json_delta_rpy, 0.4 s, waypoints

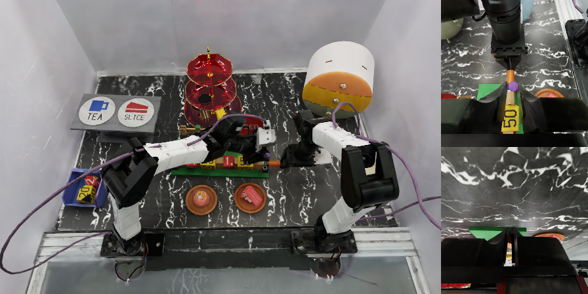R 263 -210 37, 1 9 -100, -100 5 -1, 5. L 251 -136 127, -1 -91 -42, -100 4 -5, 17. Camera -189 3 940, 51 1 -86, -1 -100 -2

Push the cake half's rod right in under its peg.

{"right": {"position": {"x": 0.4, "y": -7.9, "z": -18.1}, "rotation": {"roll": 0.0, "pitch": 3.8, "yaw": -0.1}, "grip": 0.04}, "left": {"position": {"x": 0.0, "y": 0.1, "z": 0.0}, "grip": 0.01}}
